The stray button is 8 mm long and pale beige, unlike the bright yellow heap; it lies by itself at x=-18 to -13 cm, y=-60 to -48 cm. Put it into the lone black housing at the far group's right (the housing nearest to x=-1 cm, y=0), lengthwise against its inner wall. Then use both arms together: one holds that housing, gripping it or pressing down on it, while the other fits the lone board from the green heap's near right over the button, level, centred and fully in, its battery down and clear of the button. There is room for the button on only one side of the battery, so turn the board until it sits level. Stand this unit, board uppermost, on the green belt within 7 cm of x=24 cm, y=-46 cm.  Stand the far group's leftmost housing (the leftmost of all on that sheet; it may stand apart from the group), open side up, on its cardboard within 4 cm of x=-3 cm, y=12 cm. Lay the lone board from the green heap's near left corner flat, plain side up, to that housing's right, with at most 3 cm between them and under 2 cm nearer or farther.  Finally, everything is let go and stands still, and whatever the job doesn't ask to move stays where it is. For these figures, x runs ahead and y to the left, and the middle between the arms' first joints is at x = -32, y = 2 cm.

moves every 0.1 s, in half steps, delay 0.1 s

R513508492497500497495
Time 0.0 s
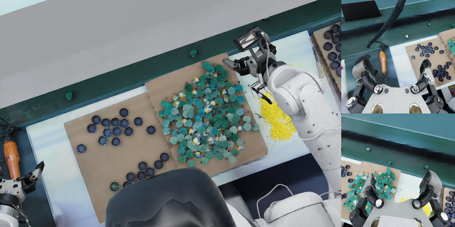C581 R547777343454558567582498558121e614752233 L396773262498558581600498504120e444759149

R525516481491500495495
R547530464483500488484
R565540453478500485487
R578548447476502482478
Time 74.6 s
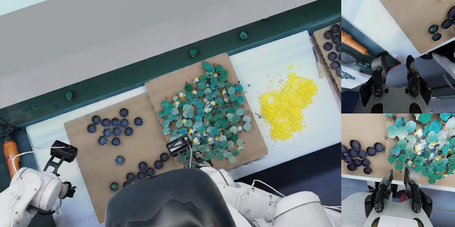C581 R516818260484594530587500549030e599763215 L420805244502600499593498464046e378711184

R500506500
R500512500
R501516498e491500470
R501516498e487500462
R504512495
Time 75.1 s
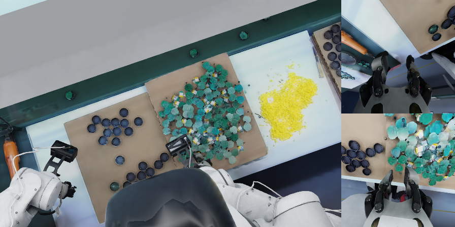C581 R515819261483594530587500549030e598763213 L420805244502600499593498464046e378711184

R503512497
R503514499
R503516499e492498479
R503514499e491498476
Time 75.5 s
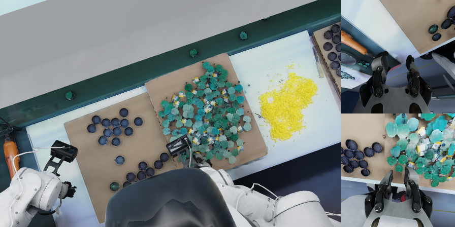C581 R515821261483594530587500549030e598763211 L420805244502600499593498464046e378711184

R501514496
R501516498
R501514498
R503508497
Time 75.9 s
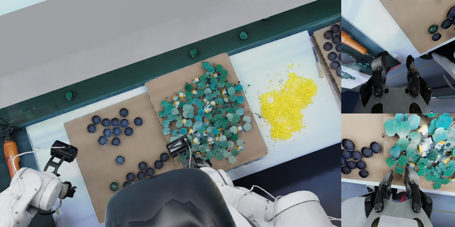C581 R515824261483594530587500549030e596763208 L420805244502600499593498464046e378711184

R503506499
R501506498
R503506499e495500488
R501506498e495500488
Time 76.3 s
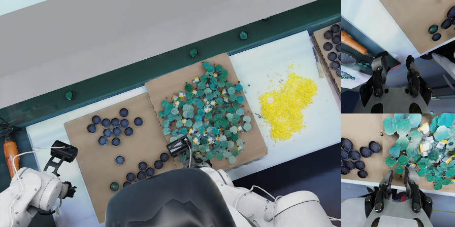C581 R515825260483594530587500549030e596763207 L420805244502600499593498464046e378711184

R501506498
R503506499
R502506501
R501506498
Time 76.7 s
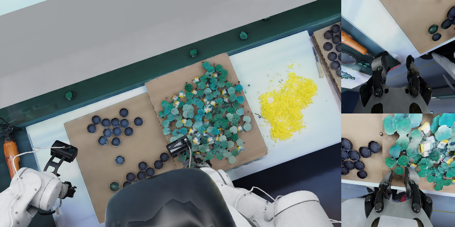C581 R515826260483594530587500549030e596763206 L420805244502600499593498464046e378711184

R501506498
R501506498
R500500500
hold
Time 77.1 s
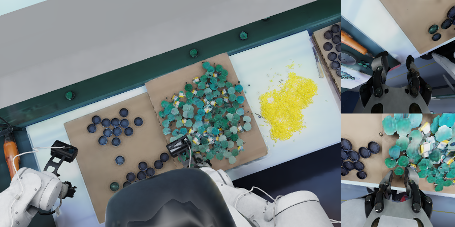C581 R515826261483594530587500549030e596763206 L420805244502600499593498464046e378711184

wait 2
R500502500
hold
R500502500502500501494
R500502500502500501494
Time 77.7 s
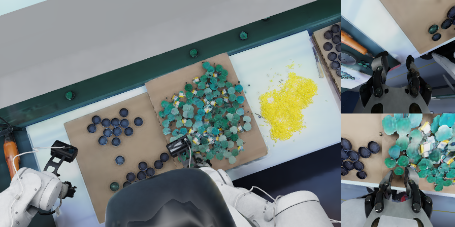C581 R515826261483594530587500549029e595763206 L420805244502600499593498464046e378711184

R501502498500500500488
R501502498500500500488
R501502498500500500489
R501502498500500500489
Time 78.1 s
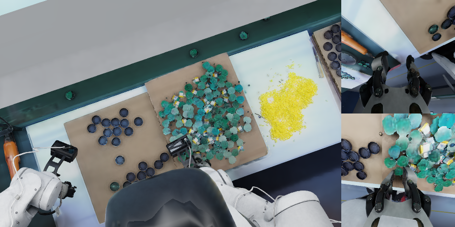C581 R515826261483594531587500549020e595763206 L420805244502600499593498464046e378711184

R501502498500500500494
R501502498500500500494
R501502498500500500494
R501502498500500500504
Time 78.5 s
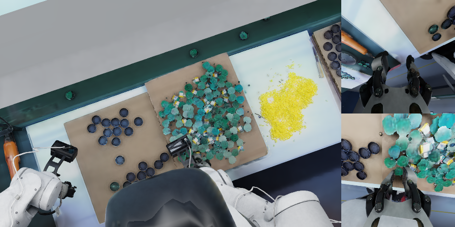C581 R515826261483594531587500549020e595763206 L420805244502600499593498464046e378711184

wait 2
R501484498
R501466498498496499500
R484456503500478500500
R469458511502462501500
R436474517502464501500
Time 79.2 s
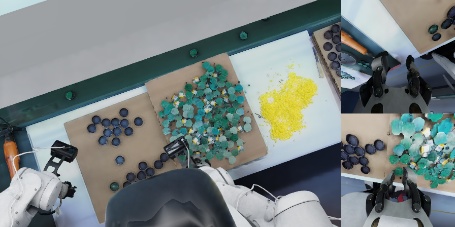C581 R515821260482594528584500555020e596763208 L420805244502600499593498464046e378711184

R407488523504468501500
R388494523503468503500
R388494523501468503500
R390496524501470503500
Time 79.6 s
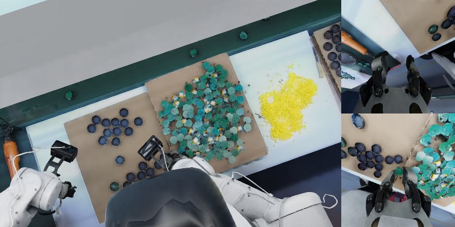C581 R496819263475594521565500576020e583770220 L420805244502600499593498464046e378711184

R390496524501470503500e407516548
R404514520502478501500
R415530517502486501500
R443536509502492501500
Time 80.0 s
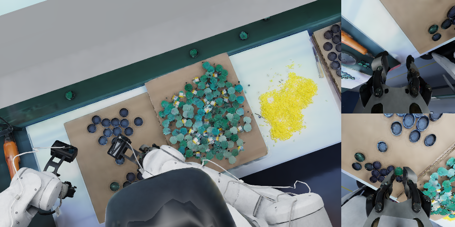C581 R476821266471594516550500587020e566774228 L420805244502600499593498464046e378711184

R464528508
R484516503
R492502504
R495496503
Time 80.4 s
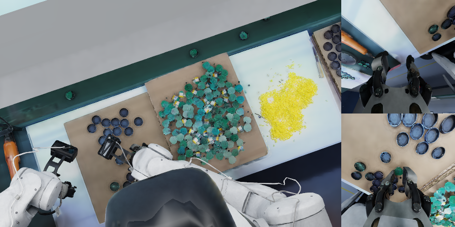C581 R470826267471594516548500588020e561774230 L420805244502600499593498464046e378711184

R495496503
R497496503
R497498503
R497498503
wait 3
R499504497
R499510496
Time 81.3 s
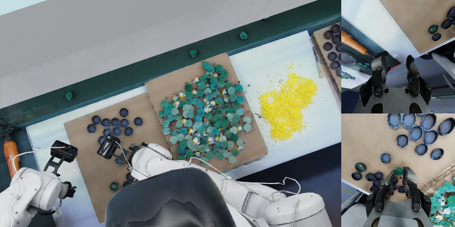C581 R469826267470594517548500588020e561774230 L420805244502600499593498464046e378711184

R501514492
R501512490
R502512492
R502514494
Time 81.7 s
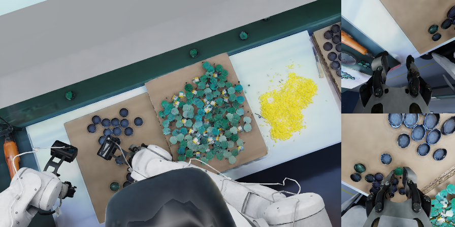C581 R469828267470594517547499588020e561774230 L420805244502600499593498464046e378711184

R502514494
R502514494
R501516496
R503512497
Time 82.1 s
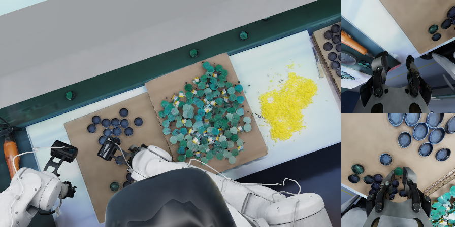C581 R469830267470594517547499588020e561774229 L420805244502600499593498464046e378711184

R504508495
R501506496
R501508496
R503508497
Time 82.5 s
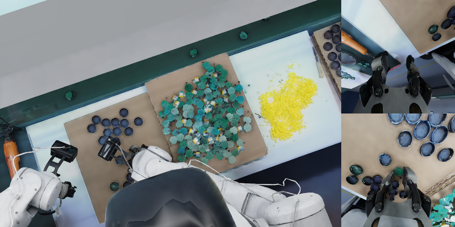C581 R469831266470594517547499588020e561774229 L420805244502600499593498464046e378711184

R501506496
R503506497
R500500500
hold
hold
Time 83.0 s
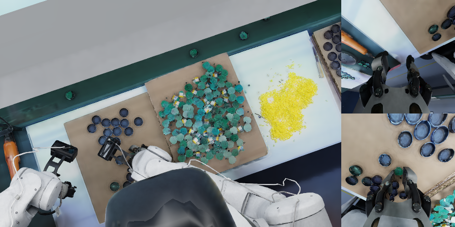C581 R469832267470594517547499588020e561774229 L420805244502600499593498464046e378711184

hold
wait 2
R500500500502500501514
R500500500502500501510
R500500500500500500505
